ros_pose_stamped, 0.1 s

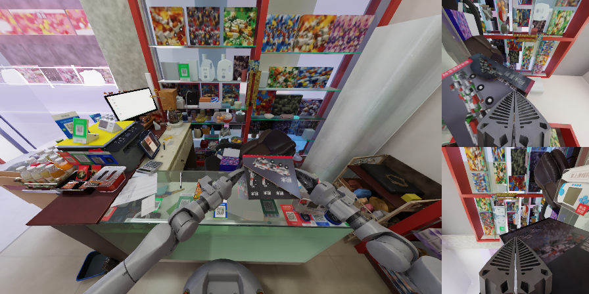R 491 -346 295, 93 36 -3, -3 0 -100, 0. L 489 -82 289, 72 -69 -3, 5 1 100, 0. Base. Camera 63 23 743, 81 0 -58, 0 -100 1
right_pose: {position: {x: 0.4908, y: -0.3460, z: 0.2946}, orientation: {x: -0.589, y: 0.409, z: -0.393, w: 0.576}}
right_gripper: {position: 0.0000}
left_pose: {position: {x: 0.4893, y: -0.0824, z: 0.2886}, orientation: {x: 0.654, y: 0.294, z: 0.261, w: 0.646}}
left_gripper: {position: 0.0000}
base: {forward: 0.0000, left: 0.0000, turn_left: 0.000}

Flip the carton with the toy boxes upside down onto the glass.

right_pose: {position: {x: 0.4861, y: -0.3339, z: 0.2925}, orientation: {x: -0.595, y: 0.403, z: -0.381, w: 0.583}}
left_pose: {position: {x: 0.4835, y: -0.0892, z: 0.2898}, orientation: {x: 0.656, y: 0.287, z: 0.256, w: 0.649}}
base: {forward: 0.0000, left: 0.0000, turn_left: -0.003}
